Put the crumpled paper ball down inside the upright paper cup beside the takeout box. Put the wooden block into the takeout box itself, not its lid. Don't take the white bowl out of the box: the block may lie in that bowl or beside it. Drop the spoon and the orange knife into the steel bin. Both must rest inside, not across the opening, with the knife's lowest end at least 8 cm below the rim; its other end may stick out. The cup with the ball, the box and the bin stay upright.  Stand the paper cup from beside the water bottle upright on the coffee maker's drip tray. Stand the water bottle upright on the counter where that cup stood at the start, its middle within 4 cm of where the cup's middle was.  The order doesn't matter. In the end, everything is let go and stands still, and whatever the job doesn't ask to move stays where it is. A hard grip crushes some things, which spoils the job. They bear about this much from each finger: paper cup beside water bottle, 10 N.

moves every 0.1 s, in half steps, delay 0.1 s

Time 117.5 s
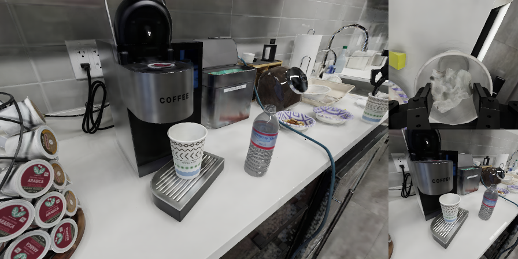C528 R693559436500600500585500448042

R501506496500500500508
R501506496500500500508
R501504498500500500508
R501502498500500500506
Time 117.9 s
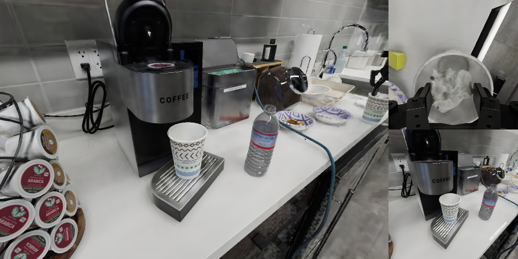C528 R693560436500600500585500448047

hold
hold
hold
hold
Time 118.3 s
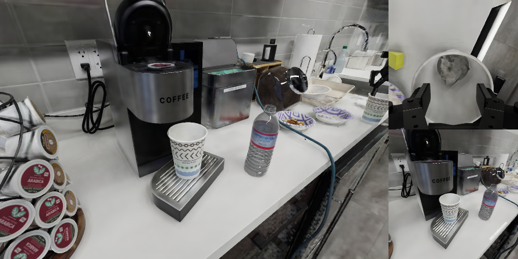C528 R693561436500600500585500448050

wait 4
R500486500
R500474500
R500462500
R500454500500500500535
R501450498500500500535
R503448497500500500535
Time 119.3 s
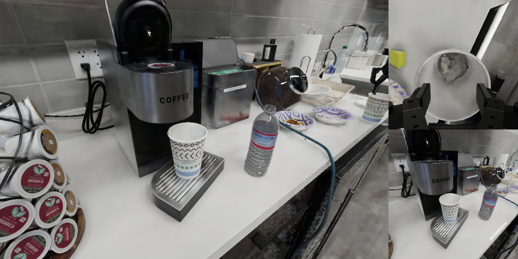C528 R693557435500600500585500448050

R503448497500500500535
R504446495500500500522
R504446495500500500508
R504446495
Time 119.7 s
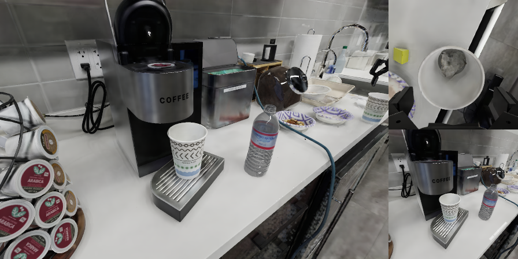C528 R693551435500600499585500448085

R503450497
R503462497
R503474499
R503484499
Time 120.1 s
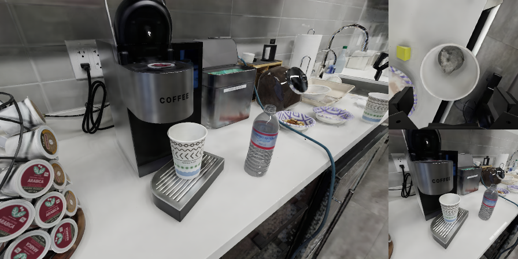C528 R694546434500600499585500448085

R502490501
R500494500
R500496500
hold
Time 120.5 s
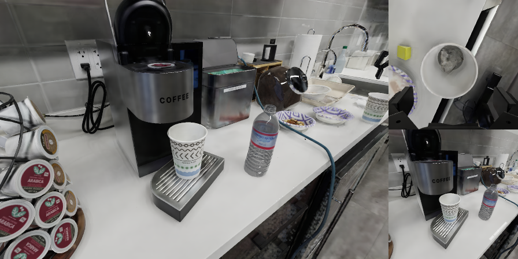C528 R694544434500600499585500448085

hold
hold
hold
hold
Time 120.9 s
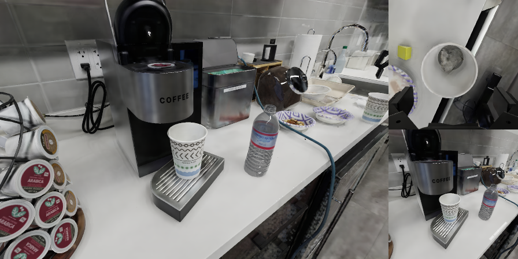C528 R694544434500600500585500448085

hold
hold
hold
hold
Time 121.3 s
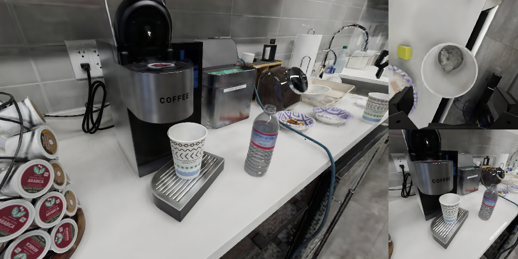C528 R694544434500600500585500448085

hold
hold
hold
hold
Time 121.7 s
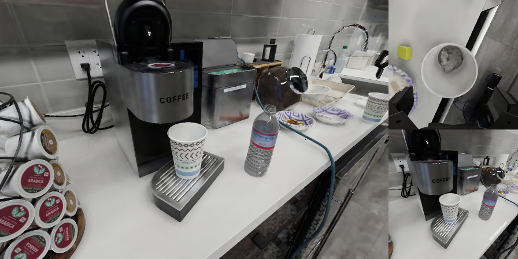C528 R694544434500600500585500448085

done
